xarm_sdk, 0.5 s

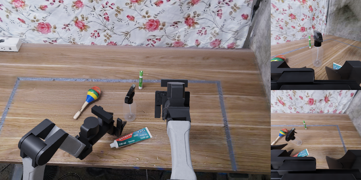R 338 -253 219, 74 -1 -67, -1 -100 1, 74. L 407 -39 61, 81 -57 -14, -58 -82 0, 73. Camera -330 -138 1166, 63 2 -77, 3 -100 0
right.set_servo_cartesian([338.4, -253.1, 219.1, 179.1, -47.9, 0.2])
right.set_gripper_position(845)
left.set_servo_cartesian([407.4, -39.5, 61.0, -179.3, -81.8, -35.9])
left.set_gripper_position(840)

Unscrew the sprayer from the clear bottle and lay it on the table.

left.set_servo_cartesian([406.8, -43.0, 59.2, -177.1, -82.1, -38.6])
